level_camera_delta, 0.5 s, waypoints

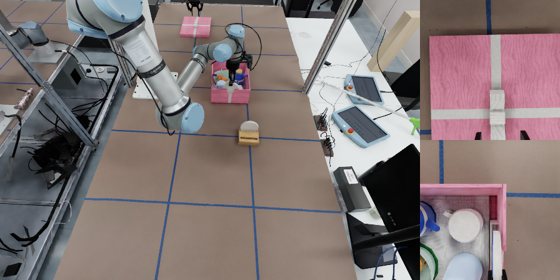R 123 847 980, -1 100 0, -2 0 -100, 12. L -121 889 1882, -1 100 -1, -100 -1 5, 49. Camera 1004, 0 83 56, 100 0 0

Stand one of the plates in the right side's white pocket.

R501513498502499500488 L500500501500500500499
